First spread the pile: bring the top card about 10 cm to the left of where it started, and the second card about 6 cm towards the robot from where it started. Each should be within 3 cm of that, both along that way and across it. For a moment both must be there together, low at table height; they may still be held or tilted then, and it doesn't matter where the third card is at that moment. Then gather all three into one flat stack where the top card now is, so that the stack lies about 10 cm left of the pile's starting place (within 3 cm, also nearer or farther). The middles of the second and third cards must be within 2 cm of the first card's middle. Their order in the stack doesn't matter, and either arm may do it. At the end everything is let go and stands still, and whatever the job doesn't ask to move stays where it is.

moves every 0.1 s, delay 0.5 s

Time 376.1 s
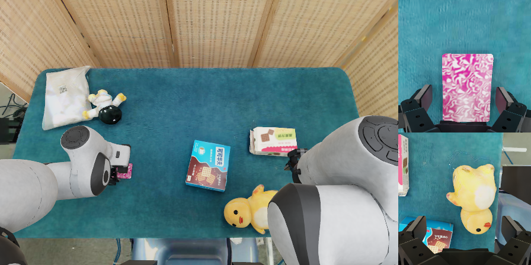C569 R557647269503600498502498400085e557562152 L425718296500600498498498400072e430564229

L503500497
L503500497
L502500497
L501500497
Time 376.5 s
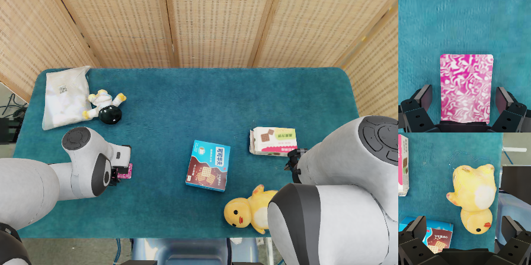C569 R557647269503600498502498400085e557562152 L425719296500600498498498400072e430565230

L500500498
L499500498
L498499499
L498499499
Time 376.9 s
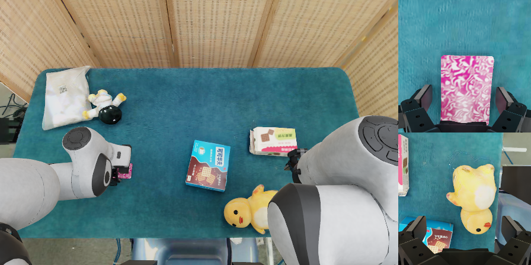C569 R557647269503600498502498400085e557562152 L425719296500600498500498400072e431565230

L498499500
L499499500
hold
hold
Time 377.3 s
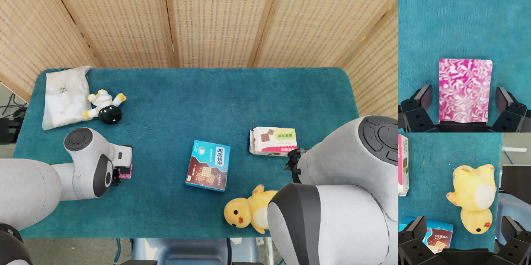C569 R557647269503600498502498400085e557562152 L426719295500600498500498400072e431565230

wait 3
L499499500500501500494
L499499500500501500494
L498499500500501500488
L498499499500501500494
L498499499500501500488
L498500497499501500493
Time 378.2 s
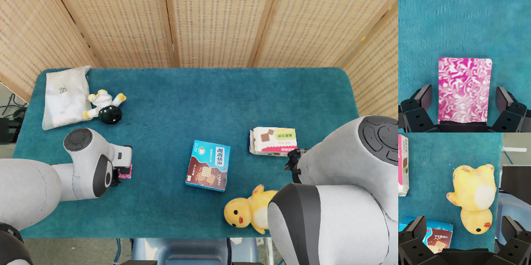C569 R557647269503600498502498400085e557562152 L426719295500600498500498400072e431565230

L499500498499501500493
L499501496
L499501496
L499501496
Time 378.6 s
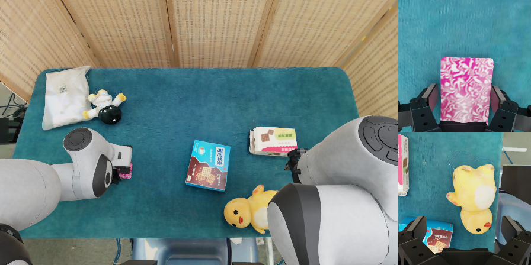C569 R557647269503600498502498400085e557562152 L425719296500600499500499400060e431564230

L499501496
L499501496
L499501497
L499502497
L499483497
L500464496
L499461484
